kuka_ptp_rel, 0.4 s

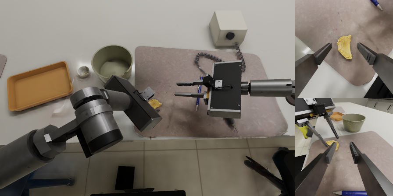R joints 132 -70 -106 -57 86 77 -76, 507 -161 89, 25 85 -46, 96 -29 0, 32. L joints -121 -110 151 -71 -12 73 -13, 480 -68 35, 31 -40 -86, -79 -61 0, 59. Camera 269 -41 555, 41 -3 -91, -4 -100 1

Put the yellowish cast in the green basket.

R: GRIP(32.3)
L: PTP_REL {A1 0.65, A2 0.21, A3 -0.15, A4 1.74, A5 0.29, A6 -1.94, A7 0.44}
L: GRIP(59.5)
